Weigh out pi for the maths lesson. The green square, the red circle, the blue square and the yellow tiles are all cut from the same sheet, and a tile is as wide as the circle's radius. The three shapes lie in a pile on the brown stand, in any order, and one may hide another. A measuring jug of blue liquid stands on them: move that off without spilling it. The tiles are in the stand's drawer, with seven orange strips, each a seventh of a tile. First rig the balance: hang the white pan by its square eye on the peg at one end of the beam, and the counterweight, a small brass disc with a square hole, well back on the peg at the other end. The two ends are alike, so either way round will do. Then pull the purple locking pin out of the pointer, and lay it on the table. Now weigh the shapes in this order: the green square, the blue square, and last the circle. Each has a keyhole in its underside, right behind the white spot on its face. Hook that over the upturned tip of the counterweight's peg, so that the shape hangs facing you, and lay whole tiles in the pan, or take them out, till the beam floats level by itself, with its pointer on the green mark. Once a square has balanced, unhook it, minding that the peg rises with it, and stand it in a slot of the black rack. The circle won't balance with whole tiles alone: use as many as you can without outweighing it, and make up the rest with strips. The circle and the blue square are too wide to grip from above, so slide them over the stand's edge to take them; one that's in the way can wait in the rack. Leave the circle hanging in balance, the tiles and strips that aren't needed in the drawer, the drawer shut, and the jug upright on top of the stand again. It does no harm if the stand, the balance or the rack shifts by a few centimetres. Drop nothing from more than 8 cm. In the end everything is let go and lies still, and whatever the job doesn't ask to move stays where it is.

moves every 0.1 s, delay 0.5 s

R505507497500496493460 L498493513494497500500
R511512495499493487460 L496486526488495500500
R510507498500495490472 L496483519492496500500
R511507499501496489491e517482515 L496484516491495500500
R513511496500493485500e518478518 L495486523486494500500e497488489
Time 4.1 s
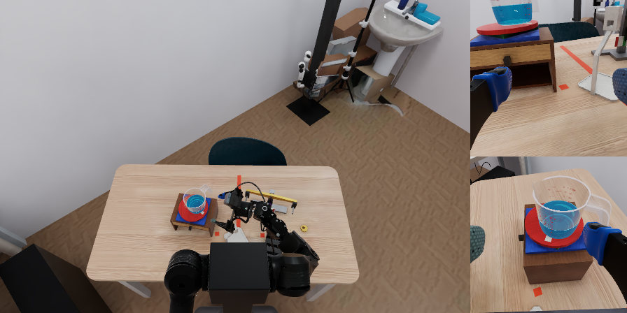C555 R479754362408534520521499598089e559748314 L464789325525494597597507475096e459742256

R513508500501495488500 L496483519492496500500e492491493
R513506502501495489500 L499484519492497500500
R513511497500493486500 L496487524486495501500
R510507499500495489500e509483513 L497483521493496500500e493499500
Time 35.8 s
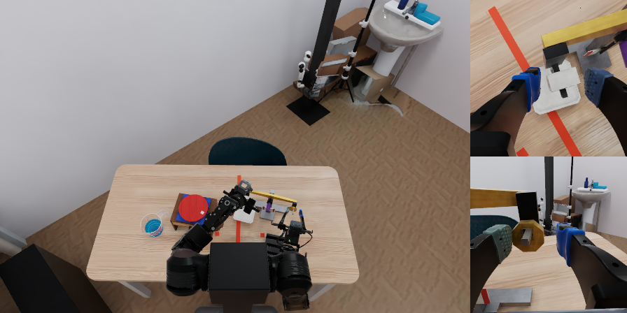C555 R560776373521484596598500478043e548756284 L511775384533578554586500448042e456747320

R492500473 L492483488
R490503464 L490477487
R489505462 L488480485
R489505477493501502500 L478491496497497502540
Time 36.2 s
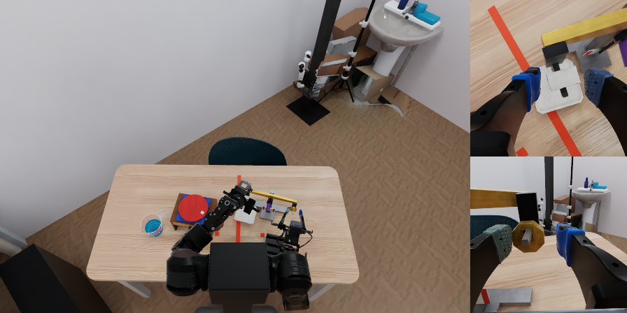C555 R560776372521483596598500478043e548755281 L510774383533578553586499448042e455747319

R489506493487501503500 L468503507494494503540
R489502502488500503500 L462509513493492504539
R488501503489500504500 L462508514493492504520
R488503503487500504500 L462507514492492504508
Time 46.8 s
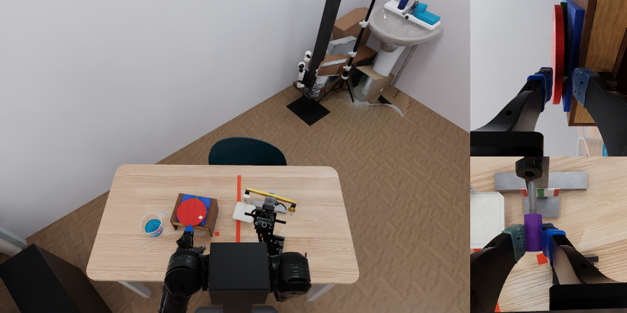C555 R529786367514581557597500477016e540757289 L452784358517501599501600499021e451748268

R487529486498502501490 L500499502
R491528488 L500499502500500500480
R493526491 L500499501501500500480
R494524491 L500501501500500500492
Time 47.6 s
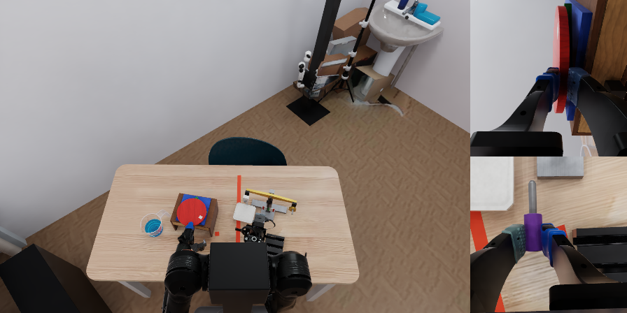C555 R520805360513581557597501477016e533756282 L452783360516500599501600500008e453749269

R502505502 Le505501500
R502505502e504501505 Le506501500
R502507501e505501505
R504507502
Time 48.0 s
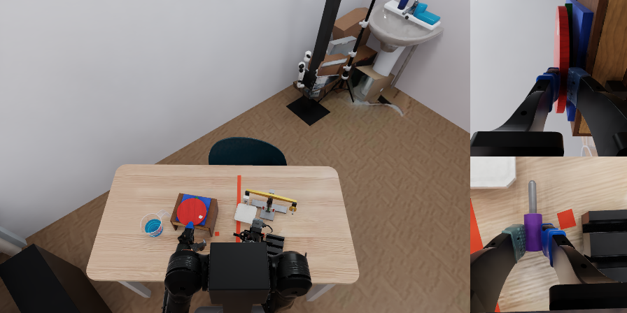C555 R519812358513582555597500476016e532756283 L452783360516499599501600500008e453749270

R506507502
R504505501
R503502501
R503500501
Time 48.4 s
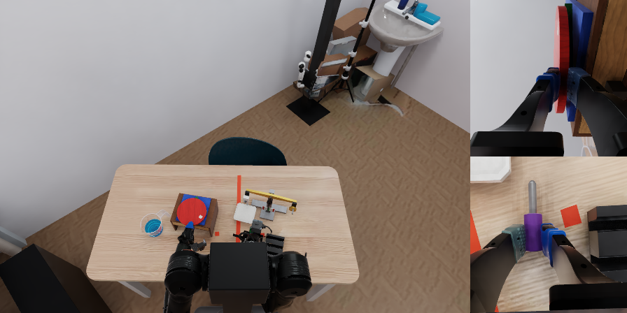C555 R518814358512583555597502476016e531756284 L452783360516500599501600500008e454749270

R503500502
R503500501
R502500501
hold
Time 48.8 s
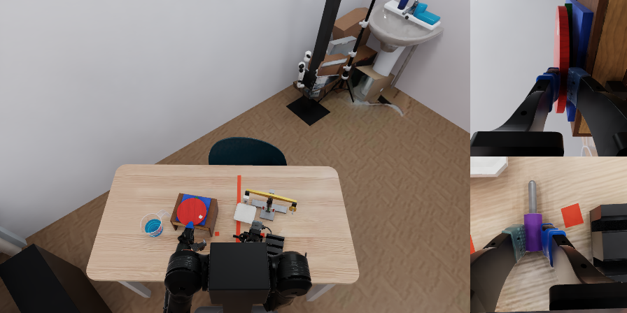C555 R519816358513582555597501476016e532756285 L452783360516500599501600500008e454749270

hold
hold
R501500500500500500517 L500492497
R501500500500500500517 L499483495
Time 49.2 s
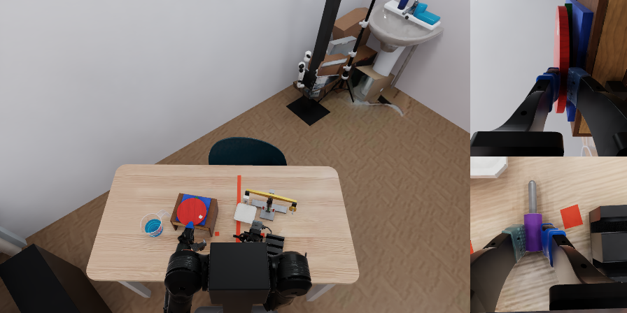C555 R519816358513582555597501476016e532757285 L452783360516500599501600500008e454749270

R500500500500500500512 L499475492
L498471492504500501493
R500492500 L498475496505500501493
R500485500 L499484499505500501493
R500484500 L499489501505500501493
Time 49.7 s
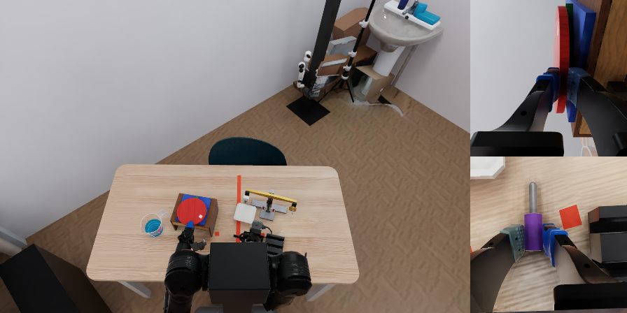C555 R519816358514582555597501475029e532757285 L452782360516503599502600496008e454748268

R500489496 L499489501505500501493
R500492496 L499488501505500501493
R500493497 L499488502505500501493
R500494497 L499491502504500500493
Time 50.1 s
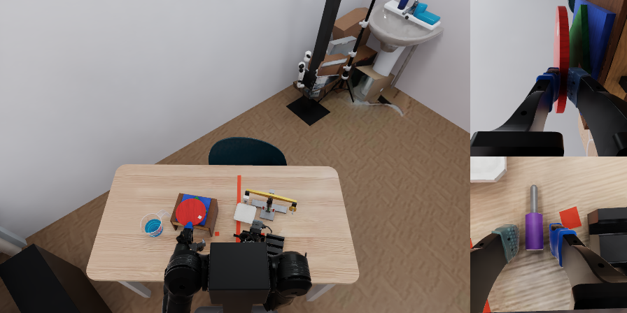C555 R519813360514582556597501475031e532756285 L452778358516505599503600494008e454746264

R500494497 L500495501
R500494497 L500497501
R500496496 L500498501
R500499497
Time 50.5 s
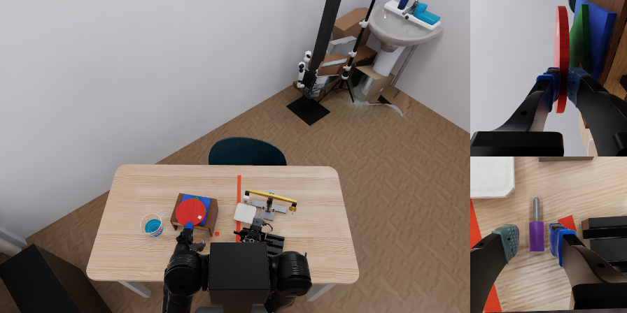C555 R519808360514582556597501475031e533756284 L452776358516503599502600497008e454746263

R500501496
R500501497
R500501497
R500502497
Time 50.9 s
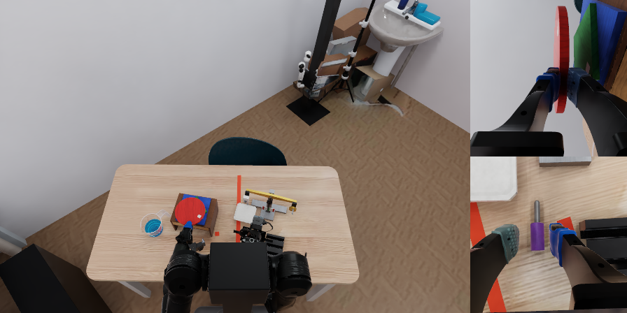C555 R519806360514581556597501475031e534756283 L452776358516501599502600498008e454746263

R500501498
R500501498
hold
hold
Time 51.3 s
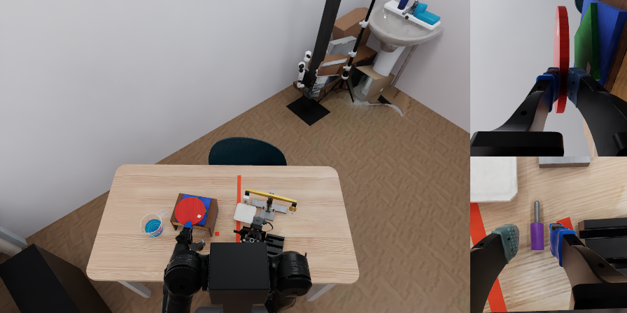C555 R519806359514582556597501475031e534756283 L452775358516501599502600498008e454746263

hold
hold
R492488505499497507500
R484476510498493513500
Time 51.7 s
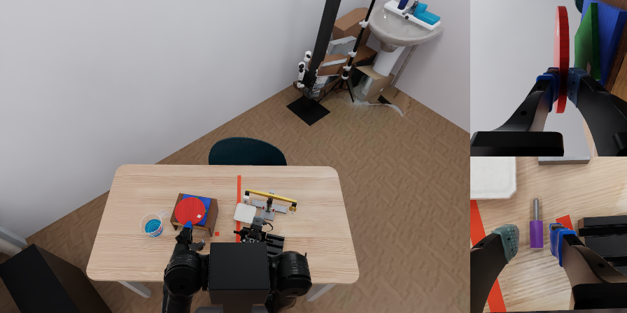C555 R519806359514582556597501475031e534756283 L452775358515501599502600499008e454746263

R489479511501495509500
R490477514502495509500
R484474513499493514500
R490477514501495509500
R492476515501496509500
R486473513499493514500
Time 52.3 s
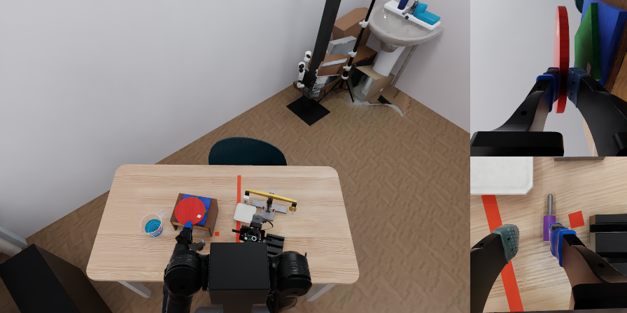C555 R515800360499585553597512481031e536757284 L452775358515501599502600499008e454746263

R491477514502496509500e509501516
R492476515501496509500e510500519
R487472514499493512500
R492476515501495509500
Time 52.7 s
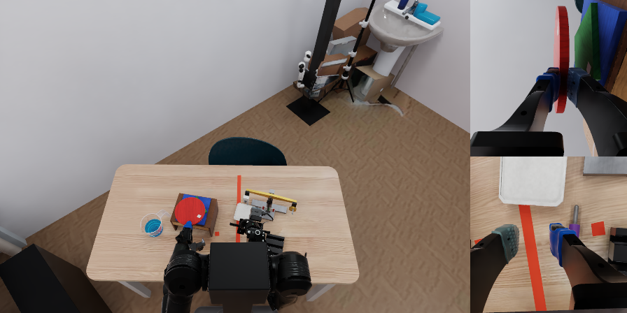C555 R508792363481585548595528489031e537757288 L452775358515501599502600499008e454746263

R492475516502496508500 L508495503500499494493
R486471515500495511500 L515491507501498488493
R487471516501496511500e505497523 L517490507501498488493
R486469517501495511500e505495526 L518490508501497487493
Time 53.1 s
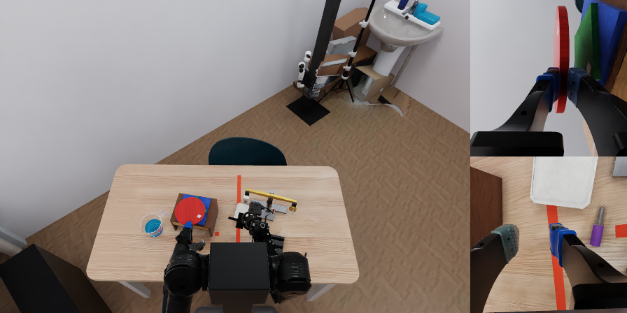C555 R504783366464582544591542495031e538757294 L452775358515501599502600499008e454746263

R488469517500494511500 L520487509502496486493
R490471516500495510500 L519489509502497487493
R489470517501496510500 L518489509501497487493e502502503
R484467516500494513500 L519488510501497485493e500502504
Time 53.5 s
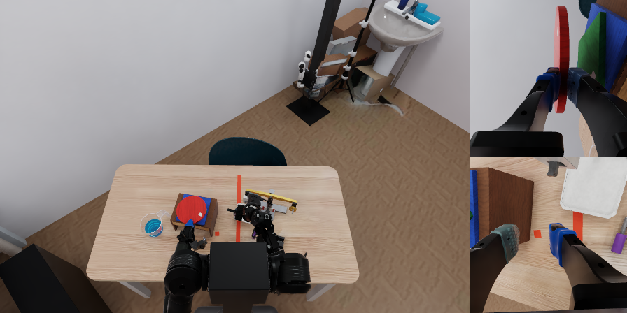C555 R499774371450576540583555500031e539756301 L455773360513499599515599499008e457747264

R486469515500495511500e505490525 L520488508502499488493
R488471515500496510500e508489524 L516490508501498489493
R492475514501496508500 L516491508501498489493e501503505
R493477514501497507500 L515490507501498490493e497503506
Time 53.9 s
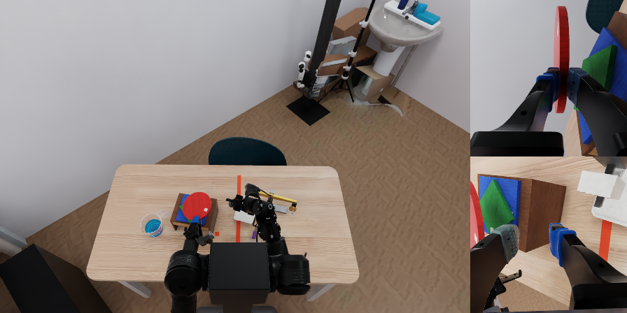C555 R494764375437570534575566504031e539754310 L461769363506496600533594502008e460748264

R492480511501497507500 L513491506501500492493
R493485507501497505500e506493512 L508493504501500495493
R497492503e510495508 L509494504501500495493
R502498503 L511494505501499494493e496502506
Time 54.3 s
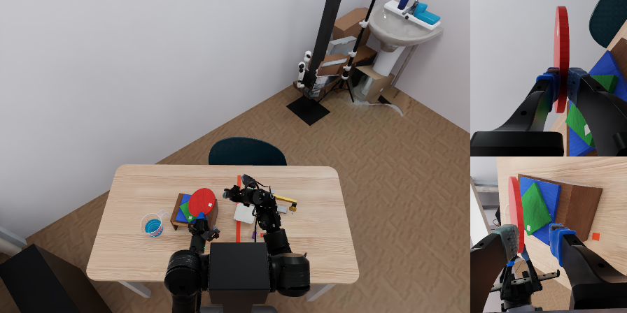C555 R489755379426561528565576506031e539751317 L467766365502494600546588505008e461749266

R503499503 L511493505501499493493e493503507
R500498502 L510492505501501495493
R500498502 L508493504501500496493
L509494504501500495493
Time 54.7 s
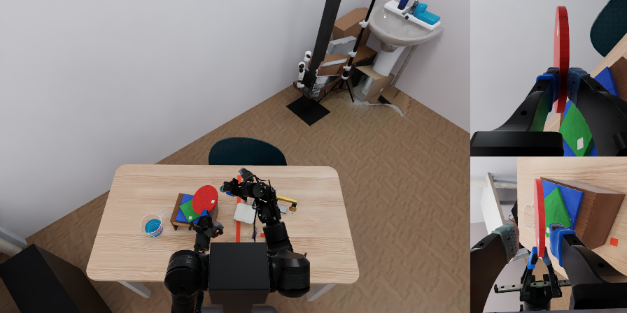C555 R487750381421556525560580509031e539749321 L470765367499493600553585506008e460749267

L510494504501499494493
Re507498502 L507495503501500496493e495502506
Re507498501 L504496502e492501505
R502502500 L503497502
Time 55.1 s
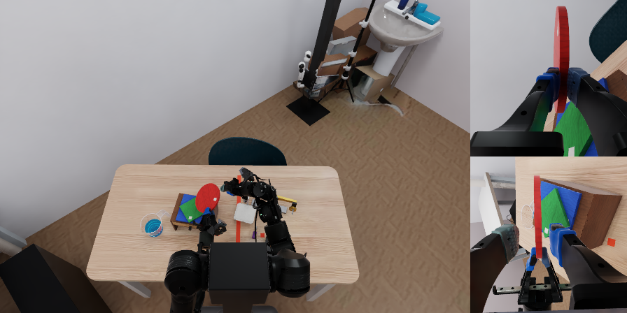C555 R487750381422556526560579509031e540749321 L472763368498492600558581507008e460750268

L502497502
L502497501
L502498501
L502499501
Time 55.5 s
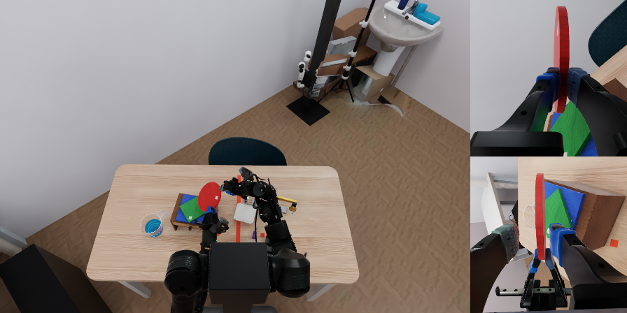C555 R487750381421556526560580509031e541748322 L474762369497492600562578508008e460750269

hold
hold
hold
hold
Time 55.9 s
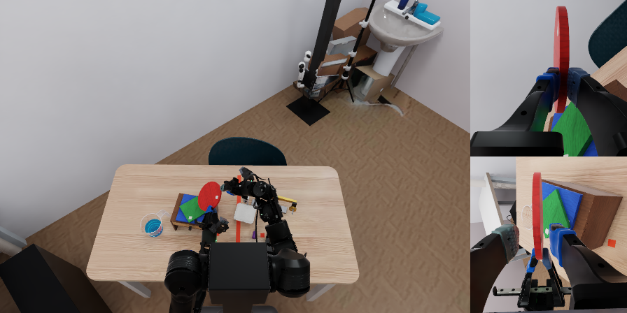C555 R487750381422556526560579509031e542748322 L474762369497492600562578508008e459750270

R495504502500500499500
R490508504501501497500
R491506503
R489503502
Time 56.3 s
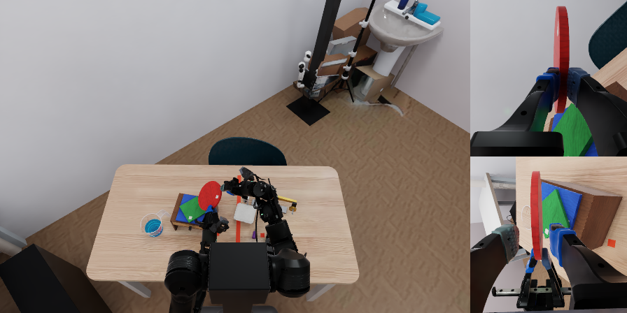C555 R487750381422556526560580509031e542748322 L474761369497491600562578509008e459750270

R491503504
R490504503
R493501502
R494501502e503497504
R493502502e504496505
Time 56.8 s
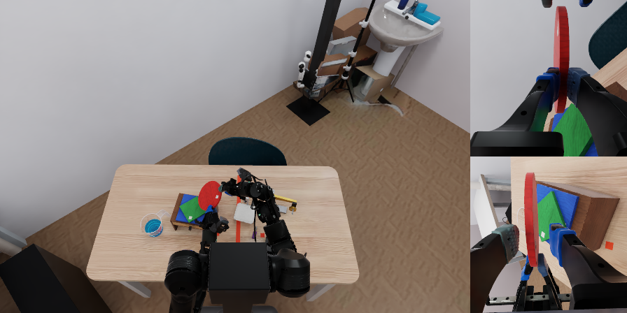C555 R485753383424558528562578508031e540748322 L474761369497491600562578509008e459750270

R495504502
R496504504
R496502503
R497500501
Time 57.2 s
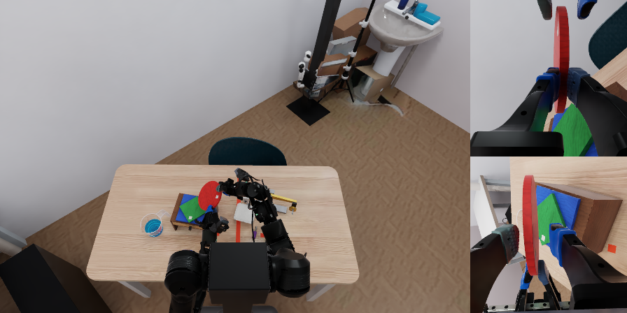C555 R481754383423557527561578509031e539748323 L474761369497491600562578509008e459750270

R497498500
R498498500501499500469
R498498500501499500469
R498498500501499500482
